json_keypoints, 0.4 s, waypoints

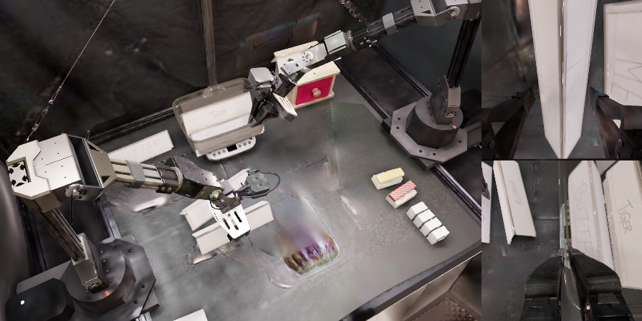R 198 -8 117, 3 71 -71, 100 -5 -1, 3. L 4 152 24, -1 -17 -98, 100 0 -1, 63. Camera -388 331 928, 50 -26 -82, -46 -89 0
{"right": {"points": [194.0, -93.3, 201.7, 186.1, -7.9, 117.0, 209.0, -9.0, 116.9]}, "left": {"points": [5.3, 173.1, 142.3, 46.0, 152.4, 23.8, -37.5, 152.0, 24.6]}}

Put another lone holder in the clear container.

{"right": {"points": [193.8, -93.5, 201.6, 187.3, -8.2, 116.8, 207.3, -9.2, 116.7]}, "left": {"points": [6.0, 173.7, 130.1, 47.0, 153.0, 11.5, -37.2, 152.8, 12.3]}}
